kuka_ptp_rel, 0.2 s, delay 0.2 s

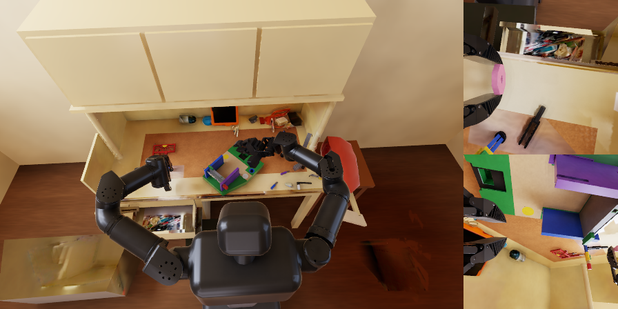R joints 86 -145 -72 -73 2 -19 16, 625 -21 134, 43 70 -57, 30 48 82, 25. L joints -119 55 -134 -103 -146 -43 55, 459 358 49, -1 0 -100, 99 14 -1, 47. Camera -165 36 1249, 55 -2 -83, -5 -100 -1

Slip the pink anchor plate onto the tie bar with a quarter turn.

R: GRIP(24.3)
L: PTP_REL {A1 0.15, A2 0.02, A3 -0.03, A4 0.03, A5 -0.02, A6 0.04, A7 -0.07}
L: GRIP(3.2)
